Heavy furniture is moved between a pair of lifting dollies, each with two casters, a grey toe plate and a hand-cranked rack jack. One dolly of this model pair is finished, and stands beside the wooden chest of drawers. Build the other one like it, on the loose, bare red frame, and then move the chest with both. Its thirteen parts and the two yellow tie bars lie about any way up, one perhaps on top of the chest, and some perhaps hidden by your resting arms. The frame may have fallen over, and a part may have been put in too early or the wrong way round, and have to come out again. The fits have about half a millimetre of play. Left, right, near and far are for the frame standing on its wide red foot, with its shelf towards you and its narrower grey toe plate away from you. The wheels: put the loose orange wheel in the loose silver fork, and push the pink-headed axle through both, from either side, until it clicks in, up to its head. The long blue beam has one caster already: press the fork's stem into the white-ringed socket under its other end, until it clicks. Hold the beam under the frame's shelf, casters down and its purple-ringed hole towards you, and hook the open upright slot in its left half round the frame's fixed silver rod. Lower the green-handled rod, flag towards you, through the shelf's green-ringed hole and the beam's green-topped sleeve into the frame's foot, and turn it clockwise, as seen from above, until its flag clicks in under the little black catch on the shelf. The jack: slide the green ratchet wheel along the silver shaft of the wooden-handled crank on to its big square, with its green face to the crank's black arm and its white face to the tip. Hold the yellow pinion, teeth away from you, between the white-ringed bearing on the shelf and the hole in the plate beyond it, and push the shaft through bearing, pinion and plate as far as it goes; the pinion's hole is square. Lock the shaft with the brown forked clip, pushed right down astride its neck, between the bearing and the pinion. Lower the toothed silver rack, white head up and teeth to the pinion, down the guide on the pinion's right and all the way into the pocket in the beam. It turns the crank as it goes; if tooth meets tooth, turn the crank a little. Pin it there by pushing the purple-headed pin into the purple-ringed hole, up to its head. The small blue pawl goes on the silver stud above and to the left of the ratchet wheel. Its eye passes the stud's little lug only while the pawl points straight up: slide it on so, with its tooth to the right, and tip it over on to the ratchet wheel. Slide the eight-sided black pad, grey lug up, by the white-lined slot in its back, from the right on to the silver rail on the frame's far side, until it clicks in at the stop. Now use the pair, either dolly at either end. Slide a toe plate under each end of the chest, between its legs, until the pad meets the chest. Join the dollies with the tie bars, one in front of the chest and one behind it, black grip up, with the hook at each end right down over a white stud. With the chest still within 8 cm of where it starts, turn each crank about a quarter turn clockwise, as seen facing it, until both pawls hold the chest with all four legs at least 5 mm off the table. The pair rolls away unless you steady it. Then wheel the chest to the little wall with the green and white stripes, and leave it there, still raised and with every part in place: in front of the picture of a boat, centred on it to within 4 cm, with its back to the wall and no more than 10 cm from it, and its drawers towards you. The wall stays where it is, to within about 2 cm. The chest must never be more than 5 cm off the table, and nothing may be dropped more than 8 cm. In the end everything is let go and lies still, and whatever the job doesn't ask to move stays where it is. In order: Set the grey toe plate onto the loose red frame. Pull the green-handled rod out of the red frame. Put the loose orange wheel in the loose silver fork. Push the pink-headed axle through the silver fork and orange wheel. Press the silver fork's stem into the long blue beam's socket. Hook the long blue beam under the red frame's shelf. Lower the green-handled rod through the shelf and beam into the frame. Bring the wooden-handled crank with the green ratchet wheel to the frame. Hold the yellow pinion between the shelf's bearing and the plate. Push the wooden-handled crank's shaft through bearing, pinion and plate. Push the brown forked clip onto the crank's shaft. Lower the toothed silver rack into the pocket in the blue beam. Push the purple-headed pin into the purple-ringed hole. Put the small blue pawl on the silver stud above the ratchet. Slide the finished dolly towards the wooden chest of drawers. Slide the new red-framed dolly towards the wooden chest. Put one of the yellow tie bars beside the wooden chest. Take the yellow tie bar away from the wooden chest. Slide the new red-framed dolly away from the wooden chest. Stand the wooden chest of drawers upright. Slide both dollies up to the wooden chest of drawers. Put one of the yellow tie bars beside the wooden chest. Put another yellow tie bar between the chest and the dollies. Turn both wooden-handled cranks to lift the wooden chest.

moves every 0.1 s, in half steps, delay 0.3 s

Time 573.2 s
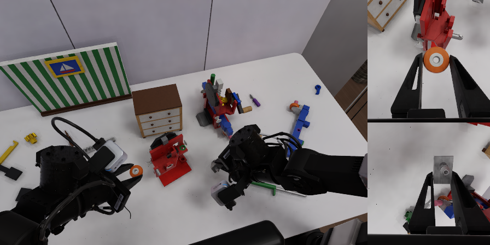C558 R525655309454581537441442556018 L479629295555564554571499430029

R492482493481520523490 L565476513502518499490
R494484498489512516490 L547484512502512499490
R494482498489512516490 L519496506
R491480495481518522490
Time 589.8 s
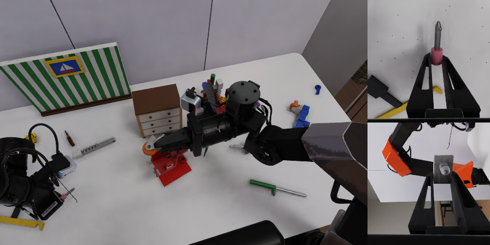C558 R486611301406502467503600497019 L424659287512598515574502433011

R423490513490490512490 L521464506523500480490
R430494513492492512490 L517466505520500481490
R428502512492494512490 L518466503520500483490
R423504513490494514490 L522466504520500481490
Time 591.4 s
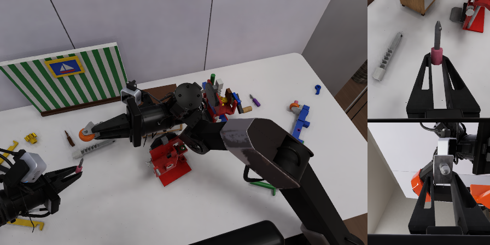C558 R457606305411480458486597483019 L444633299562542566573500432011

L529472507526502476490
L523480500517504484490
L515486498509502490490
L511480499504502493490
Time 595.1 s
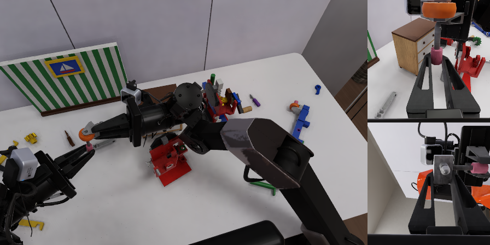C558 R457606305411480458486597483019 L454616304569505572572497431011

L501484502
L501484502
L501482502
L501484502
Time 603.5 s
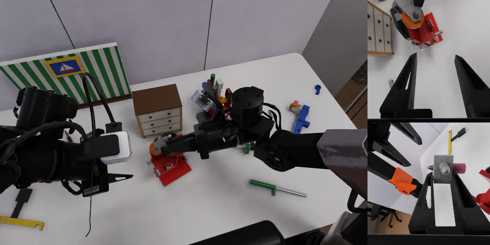C558 R491618301403515482497570572018 L477613293555578528520520404042

R490504470537490501490
R488504476537490503490
R485504481537490503490
R483506487537490503490
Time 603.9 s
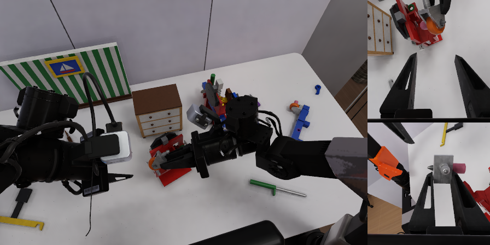C558 R490621295405522480493549587018 L477613293555579528520520404042

R483504489536490504490
R482504497536492504490
R481506501536492504490
R482506505536492504490
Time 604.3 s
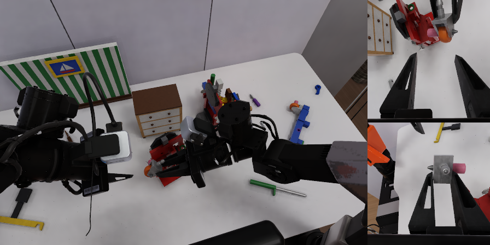C558 R487621292405525480486523596018 L477613293555579528520520404042

R483506508532494503490
R488502505522496502490
R490500505518498503490
R491500508518498503490
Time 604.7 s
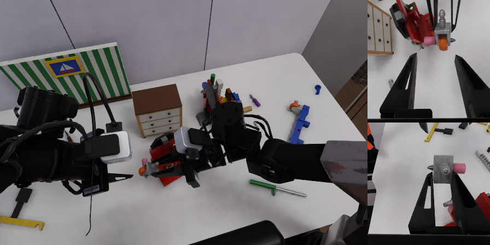C558 R484623293405528483481497598018 L477613293555579528520520404042

R490502512520498504490
R490500512520498504490
R493500508510498503490
R497498503
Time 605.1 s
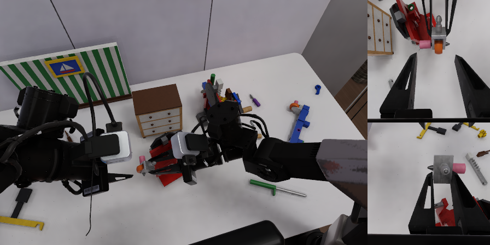C558 R483623295405528485480484597018 L477613293555579528520520404042

hold
R498496499
hold
hold
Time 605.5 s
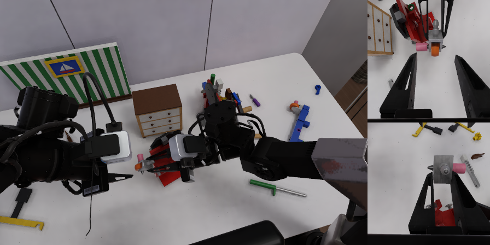C558 R482623296405528486479480596018 L477613293555579528520520404042

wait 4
L510512503501500498495
L517522505501500496495
L518524503
L515518500
L512512503
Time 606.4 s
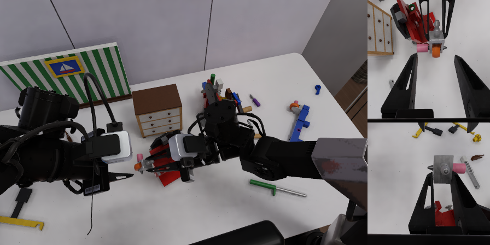C558 R482623296405528485479480596018 L477615293555578528520520404039

L512510503
L512512503
L512512503
L510512503
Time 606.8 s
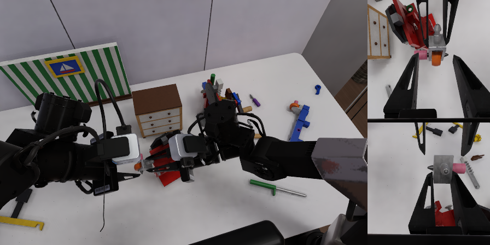C558 R482623296405528485479480596018 L480619294556578528520520404037

L510510503
L506506500
L504502499
L502500499501498498463
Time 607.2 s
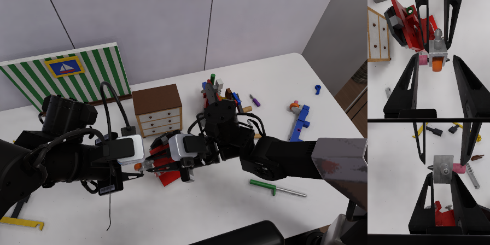C558 R482623296405528485479480596018 L481621295556578528520520404037

L502498499501498498462
L503500497500500500476
L502500501500500500482
L502498501500500500482
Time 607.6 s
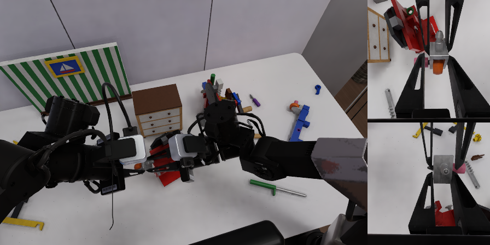C558 R482624296405528485479480596018 L482621295556578528521520404018

L502498501500500500482
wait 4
R500500500500500500514
R499500502502502501512
R499502502500502500510
hold
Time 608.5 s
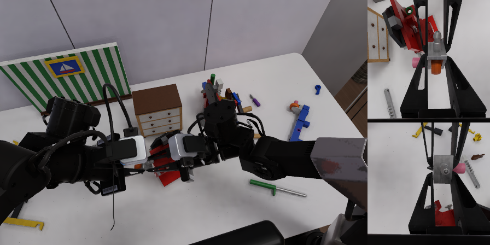C558 R482623296405528485479480596019 L482621295556578528521520404018

hold
hold
R515498500
R525494501
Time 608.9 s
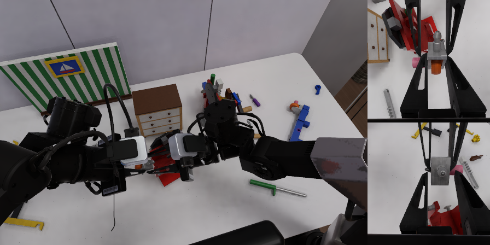C558 R482623296405528486480479596029 L482621295556578528520520404018

R529490502
R522488502
R518492501
R518496503
R518496503
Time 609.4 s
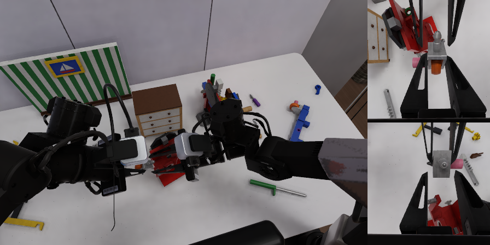C558 R485622296405528486480480596029 L482621295556578528520520404018

R518494503
R518494503
R516494503
R510498501
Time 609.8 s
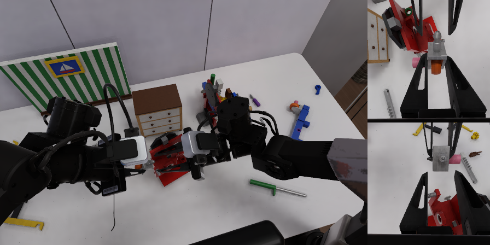C558 R488622296405528486480480596029 L482621295556578528520520404018

R504498499
hold
hold
R517504507500508500516
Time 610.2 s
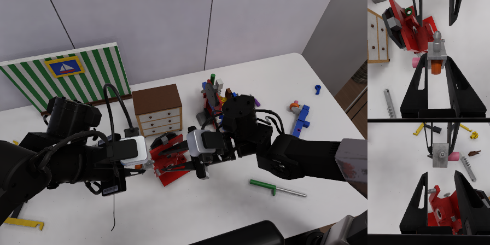C558 R490621297405528486480480596029 L482621295556578528520520404018

R529510515500518500516
R545516517498532499509
R554518516496538501500
R558518509494538500500
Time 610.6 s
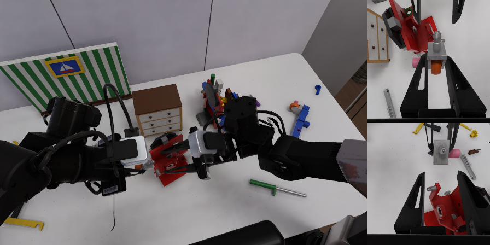C558 R492622298405528491485480597044 L482621295556578528520520404018

R557518504492538500500
R555518504492536500500
R554520501489536501500
R553520503487536500500
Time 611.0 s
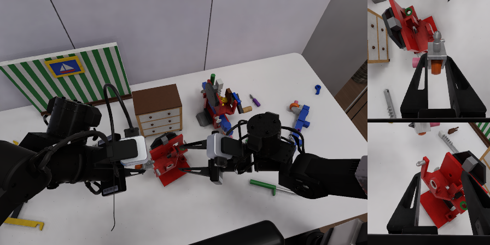C558 R503627302406530517513485598045 L482621295556578528520520404018

R551522503488534499500
R551522505488534499500
R551524505488536499500
R551526505488536499500
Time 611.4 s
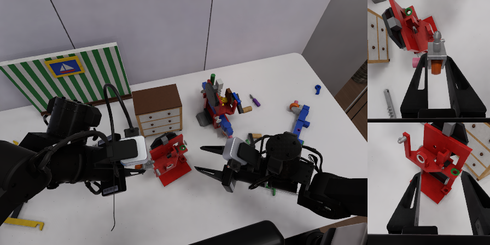C558 R513631304414533538538492592045 L482621295556578528520520404018

R551526503488534499500
R551528505488536499500
R553526505488536499500
R553526505488536499500
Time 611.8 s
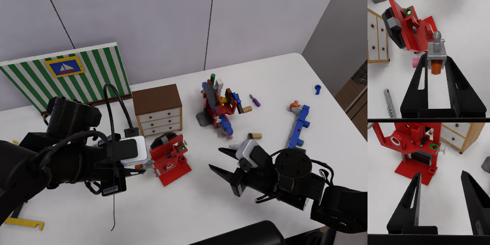C558 R523636306427538557561499579045 L482621295556578528520520404018

R552524507488536497500
R552524507490536497500
R552522509492536498500
R552522509493536496500
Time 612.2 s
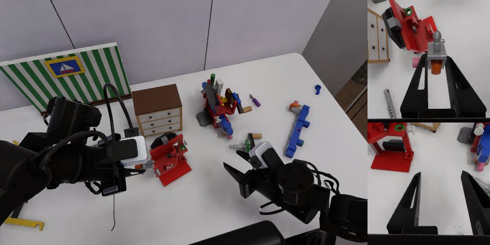C558 R534641309445544571580504559045 L482621295556578528520520404018

R551522511493536496500
R553518511495538496500
R552514513497538497500
R552516513495538494500
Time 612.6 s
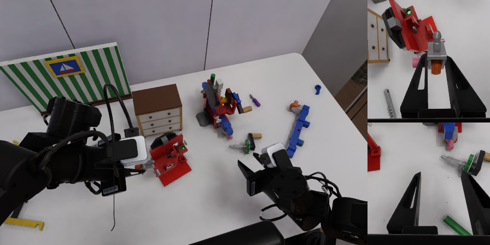C558 R546646311467549581594505535045 L482621295556578528520520404018

R552516515495538494500
R554518516495540494500
R554518516493540494500
R554522516492538493500
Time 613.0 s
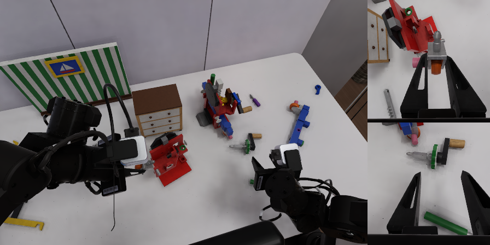C558 R556649313490551585600505508045 L482621295556578528520520404018

R554524516491540495500
R550526513488536497500
R541524510488530497500
R531520507492524500500
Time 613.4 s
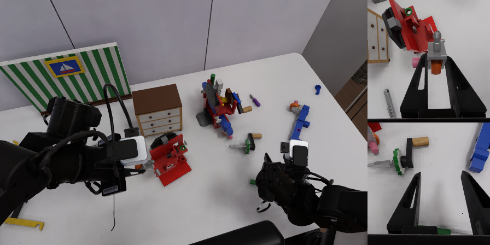C558 R567652316514555582598503481045 L482621295556578528520520404018

R515514505494514500500
R514512502494512500500
R514512502496512501500
R516512503496512501500
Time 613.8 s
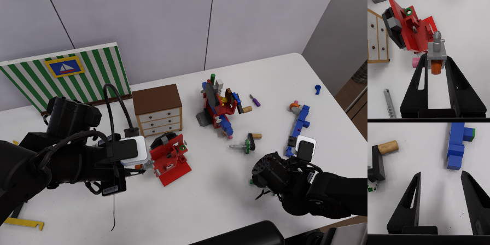C558 R574656317528560575594500465045 L482621295556578528520520404018

R514510502494510500500
R512510501496510501500
R512510503496512501500
R512510501496510501500
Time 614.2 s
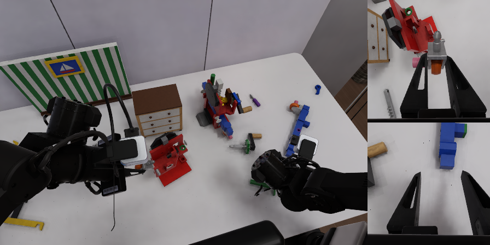C558 R577658317533562571591500458045 L482621295556578528520520404018

R508506502498506501500
R502504501
hold
hold
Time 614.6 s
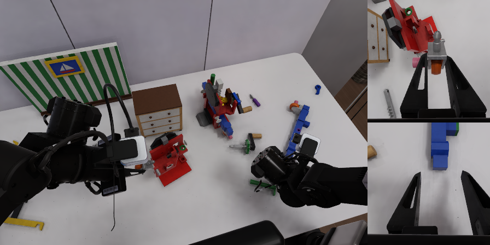C558 R579659317536564568588499453045 L482621295556578528520520404018

hold
R504512507498500499492
R509520513496500501492
R513524514496502499495
R509520511
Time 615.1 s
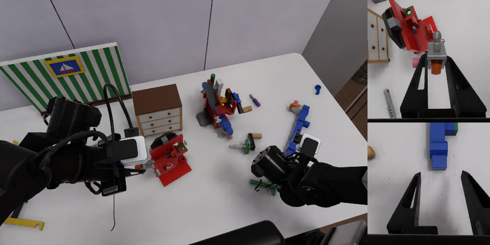C558 R579660318536564568588500453042 L482621295556578528520520404018

R505514504
R507512504
R507510506
R508512509
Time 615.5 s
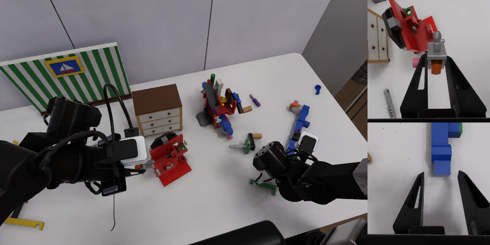C558 R580663320537565567588500452037 L482621295556578528520520404018

R508512509
R508512509
R505508504
R504504499
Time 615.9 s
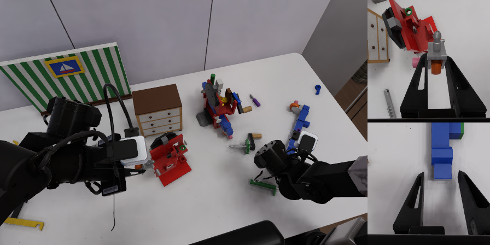C558 R581665322536565567588500452037 L482621295556578528520520404018

R502502499498500499463
R502502499499500502463
R500500500499500502478
R501502498500500500482
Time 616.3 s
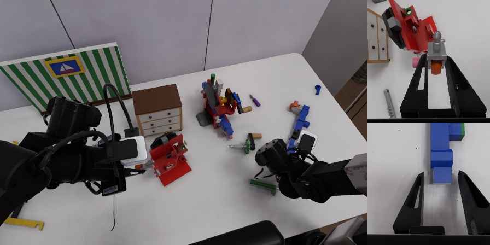C558 R581666322537565566588499452023 L482621295556578528520520404018

R500502500500500500482
R500500500500500500482
hold
hold
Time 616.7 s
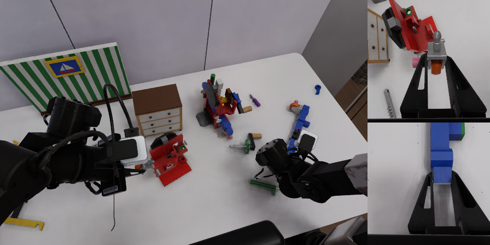C558 R581666322537565566588500452019 L482621295556578528520520404018

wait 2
R498480499 L476496489497492495490
R496458501502498501490 L454492478495484490490
R481438509504490499490 L440492470493476489490
R465422519511482499490 L443490466493476489490
R454418522513480498490 L446492465493478489490
R453420517513478498490 L449496466493476489490
R447424516511476497490 L453500467492476491490
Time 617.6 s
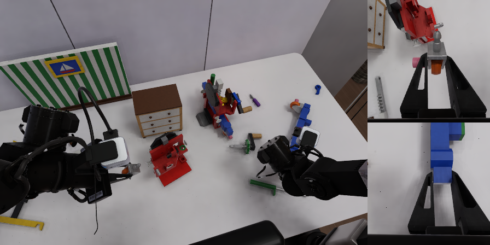C558 R580659322534566567590496458019 L473621291557576531534513407018

R448424514513476500490 L455500470493476494490
R464446510510486501490 L470500481495486494490
R463448506510486501490 L476502482495486496490
R453444503507478498490 L472508483490480497490
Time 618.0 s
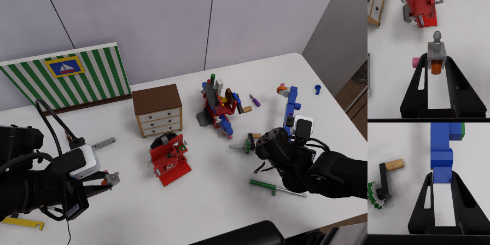C558 R571646325525562574596494473019 L463621285555575536549505413018

R440432505508474500490 L464512481488476497490
R459448505507484504490 L475508486494484498490
R456454502508484502490 L481512494492484500490
R444452498506478500490 L479518500485480500490
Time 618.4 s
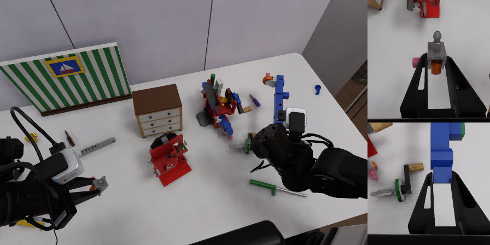C558 R563638325516560579599493485019 L458622283553575539559500420018

R430444498506472500490 L476524503483478501490
R428448497504472501490 L488532513479484500490
R426454495504474501490 L498540520476488497490
R427456493506474502490 L503546526474490496490
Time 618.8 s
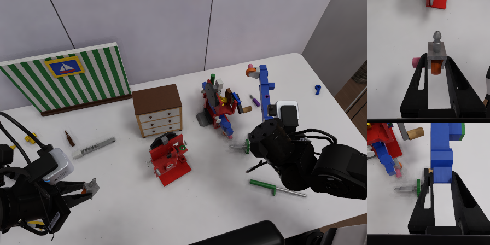C558 R553630325505558582600492500019 L454623282548578540569495428018

R424464490504472501490 L514548525475492495490
R422466487504474501490 L523552521474496490490
R420468487504474501490 L528554519474500488490
R448478493504484501490 L517536513483500493490
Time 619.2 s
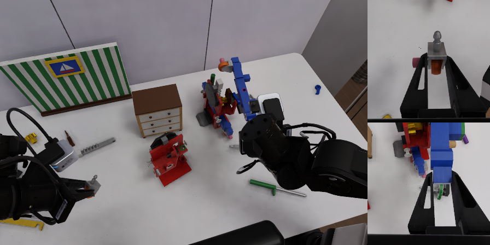C558 R540623323490557581598491518019 L454631286548582531574481436018

R448484491504484501490 L508518507492500498490
R435484487504480499490 L503504503
R417480484504474501490 L502500501
R443484489503484503490
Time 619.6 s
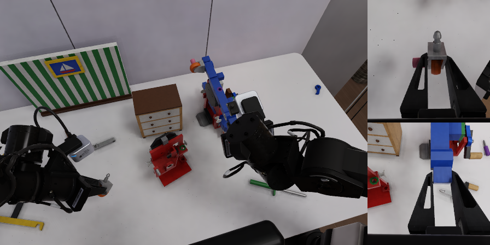C558 R529620322480557580594489531019 L457638289551583521574470439018

R443490487504484501490
R432492482504480499490
R417490478506474500490
R443494487504484501490
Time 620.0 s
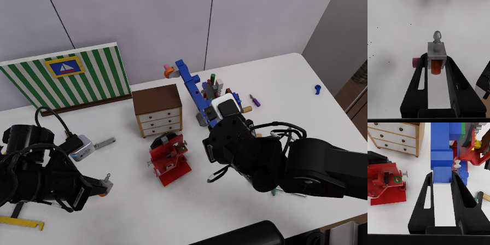C558 R518619319470556577589488543019 L457638289551583521574470439018

R444500485504484501490
R435502481507480498490
R421500472509476498490
R445500482506486500490
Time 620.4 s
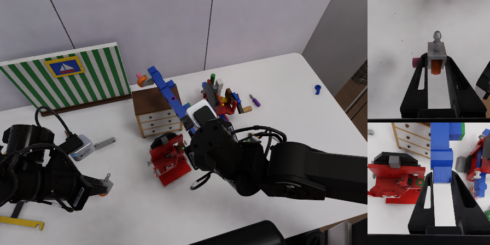C558 R507620316461556573582485555019 L457638289551583522574470439018

R445504482506486500490
R435506479509480497490
R423510471511476497490
R449506481508486500490
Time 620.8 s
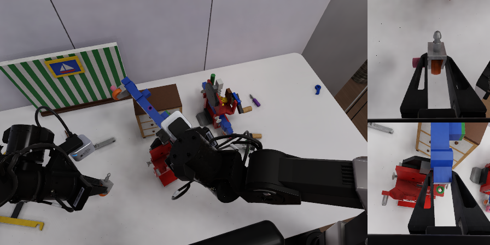C558 R496622312454554570574480564019 L457638289551583522574470439018

R450512479509486498490
R440516476514480494490
R436516471516480496490
R441520472516482494490
